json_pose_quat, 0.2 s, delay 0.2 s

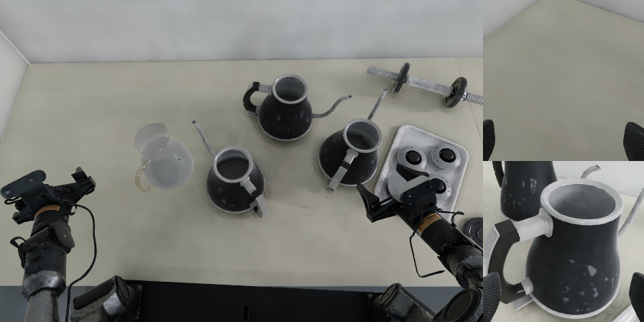R 272 -287 157, 82 39 -43, 45 -89 4, 98. L 238 441 180, 71 42 -57, 51 -86 0, 98. Camera 4 -2 869, 40 4 -92, 3 -100 -3
{"right": {"position": [0.272, -0.287, 0.157], "rotation": [0.107, -0.820, -0.204, -0.523], "gripper": 0.098}, "left": {"position": [0.238, 0.441, 0.180], "rotation": [0.120, -0.855, -0.235, -0.446], "gripper": 0.098}}

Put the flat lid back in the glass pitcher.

{"right": {"position": [0.272, -0.337, 0.123], "rotation": [0.100, -0.842, -0.166, -0.504], "gripper": 0.099}, "left": {"gripper": 0.099}}
